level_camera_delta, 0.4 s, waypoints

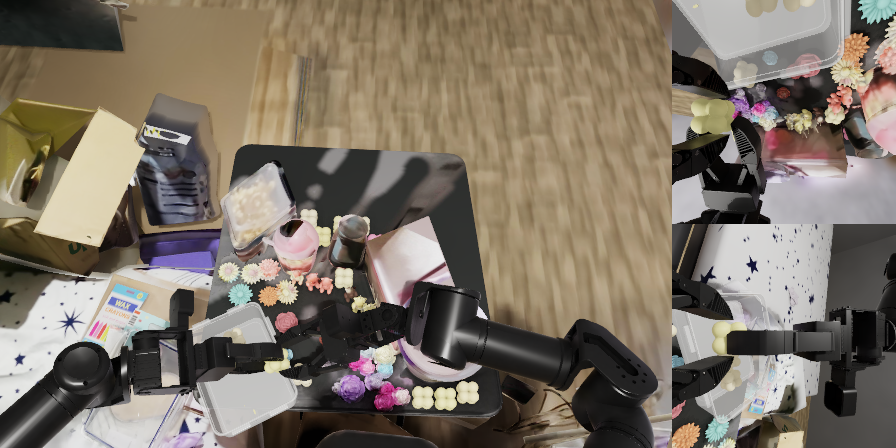R -91 985 260, -86 47 -17, -20 -1 98, 44. L -112 984 260, 80 58 18, 57 -82 12, 44. Camera 1137, 0 87 49, 100 -1 0

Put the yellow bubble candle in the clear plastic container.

R500500500500500501520 L502500499500500499484
